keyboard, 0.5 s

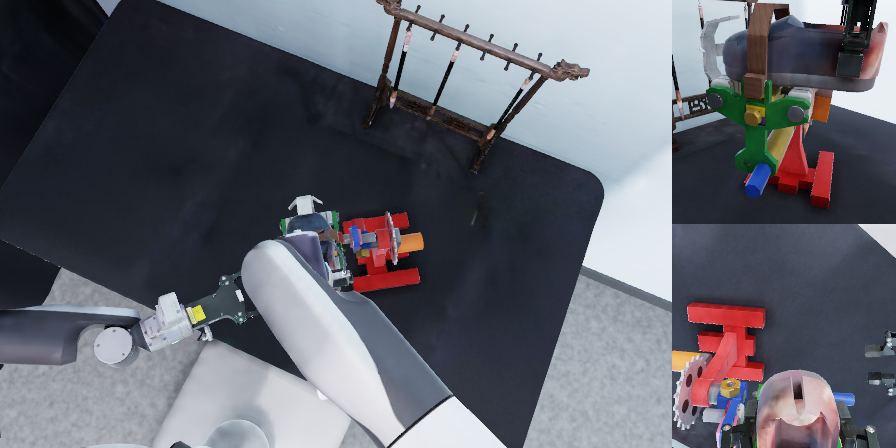R -24 769 91, 5 100 7, -98 7 -21, 61. L -137 907 102, 88 23 41, 43 -2 -90, 37. Camera 1029, 0 97 24, 100 0 0

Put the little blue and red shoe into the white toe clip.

R> a1 w10 x41
